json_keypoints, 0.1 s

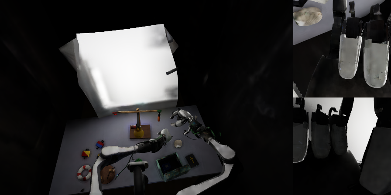R 529 -250 189, 13 98 -17, -99 13 3, 38, tips 43 99 67, 46 35 74, 27 72 3, 40 72 -13, 54 69 -27. L 448 -162 44, -1 3 -100, 73 -68 -2, 53, tips 29 -102 69, 26 -24 72, 28 -67 7, 43 -64 -4, 59 -60 -15. Camera -71 -33 1175, 65 -4 -76, -9 -100 -3
{"right": {"points": [513.6, -367.6, 209.1, 557.6, -254.1, 188.3, 500.2, -246.4, 189.9], "thumb": [42.9, 98.7, 66.7], "index": [45.6, 35.3, 73.7], "middle": [27.1, 71.9, 3.0], "ring": [40.3, 72.1, -12.5], "little": [53.5, 69.0, -27.1]}, "left": {"points": [448.8, -165.7, 164.2, 474.7, -187.3, 43.4, 421.4, -137.6, 45.1], "thumb": [29.3, -101.9, 69.0], "index": [25.9, -23.6, 72.2], "middle": [27.6, -67.2, 6.7], "ring": [42.8, -63.9, -4.4], "little": [59.3, -59.8, -14.6]}}

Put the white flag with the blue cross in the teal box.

{"right": {"points": [513.5, -367.6, 209.1, 560.4, -254.5, 188.2, 497.4, -246.0, 189.9], "thumb": [43.0, 97.8, 66.5]}, "left": {"points": [410.4, -194.8, 192.7, 424.2, -208.1, 71.2, 387.4, -168.6, 74.8], "thumb": [29.3, -102.0, 69.0]}}
